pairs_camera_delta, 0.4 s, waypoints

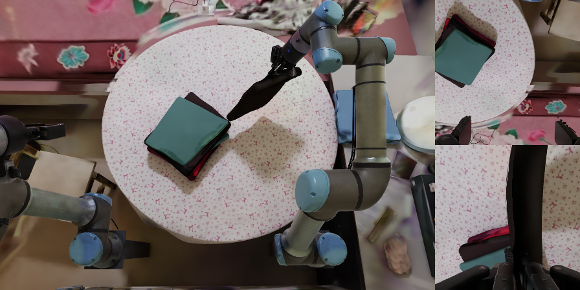R 209 -273 1081, -36 33 88, 50 86 -12, 9. L -409 -40 676, -1 -16 99, -100 0 -1, 88. Camera 1355, 2 -34 -94

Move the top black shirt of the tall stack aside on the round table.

R: position x=+65 y=+110 z=+86 rotation rx=+0.2 ry=-3.0 rz=-12.1 grip=-9
